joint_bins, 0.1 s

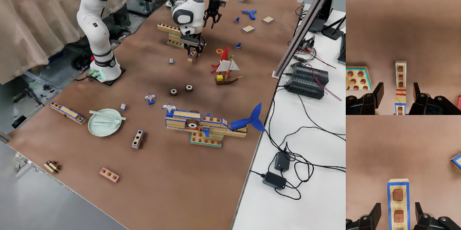R joints 63 24 -22 -123 12 144 121, 432 -152 71, 1 -2 -100, -100 -3 -1, 59. L joints -66 14 24 -130 -48 149 -95, 423 121 134, 0 -38 -92, 100 4 -1, 52. Camera 838 -1160 901, -28 50 -82, 88 48 -1

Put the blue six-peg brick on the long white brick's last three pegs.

128 128 128 128 128 129 128 171 128 128 128 128 128 128 128 150
